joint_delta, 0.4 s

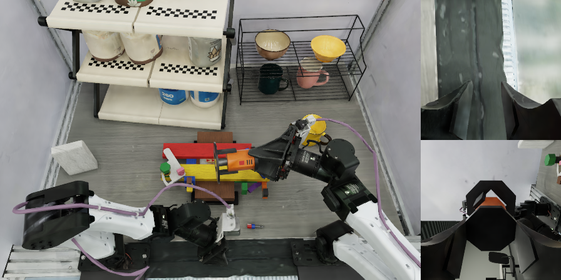R joints 22 37 27 9 -42 89, 166 -82 295, 42 91 -1, -1 -1 -100, 58. L joints -78 78 21 20 25 -7, -8 -14 45, -26 -80 -54, -93 5 36, 37. Camera -193 21 953, 53 0 -85, -2 -100 -1

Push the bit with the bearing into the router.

R500500500500500500460 L523521475594475543499
